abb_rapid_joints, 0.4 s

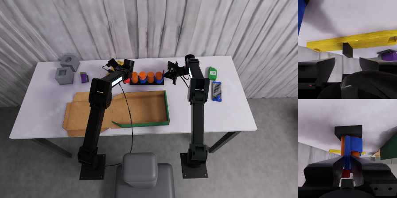R joints -5 163 138 -54 -57 -78, 561 -147 72, 17 83 -53, -98 19 -2, 11. L joints -18 150 112 -19 -45 -46, 595 190 69, 59 54 -60, -68 73 -1, 52. Camera -159 -43 1004, 50 1 -87, -1 -100 -2
T_ROB_R: MoveAbsJ [-5.2,163.2,137.9,-54.2,-57.0,-77.8], vmax, fine, tool0;
T_ROB_R: g_MoveTo 11.2;
T_ROB_L: MoveAbsJ [-18.1,150.0,112.4,-19.2,-45.0,-46.1], vmax, fine, tool0;
T_ROB_L: g_MoveTo 52.3;

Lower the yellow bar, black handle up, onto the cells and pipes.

T_ROB_R: MoveAbsJ [-5.0,164.4,138.7,-55.2,-56.2,-77.8], vmax, fine, tool0;
T_ROB_R: g_MoveTo 0.0;
T_ROB_L: MoveAbsJ [-18.2,150.6,112.8,-19.9,-46.6,-46.3], vmax, fine, tool0;
T_ROB_L: g_MoveTo 52.4;
